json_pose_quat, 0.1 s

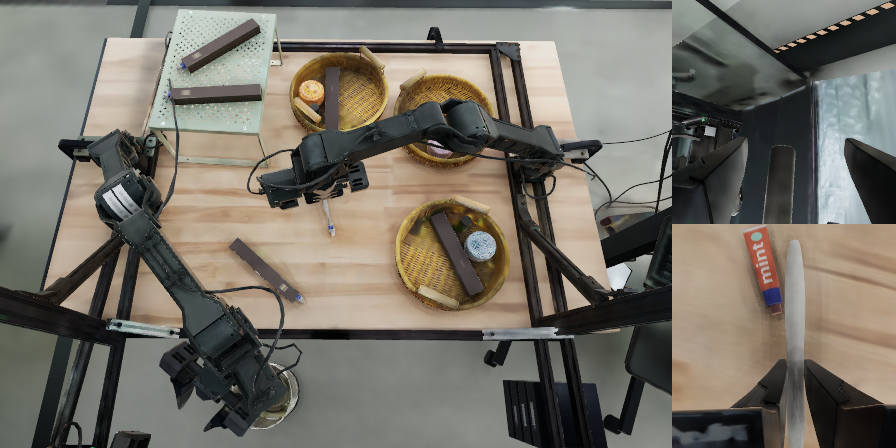R -68 20 45, 27 3 -96, 25 -97 4, 9. L -514 232 87, -64 49 -60, -60 -80 -2, 55. Camera -438 -11 854, 34 0 -94, 0 -100 0
{"right": {"position": [-0.068, 0.020, 0.045], "rotation": [0.000, 0.982, 0.127, 0.138], "gripper": 0.009}, "left": {"position": [-0.514, 0.232, 0.087], "rotation": [0.150, -0.849, 0.278, 0.424], "gripper": 0.055}}

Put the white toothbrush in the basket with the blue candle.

{"right": {"position": [-0.068, 0.020, 0.048], "rotation": [-0.001, 0.982, 0.127, 0.141], "gripper": 0.000}, "left": {"gripper": 0.056}}
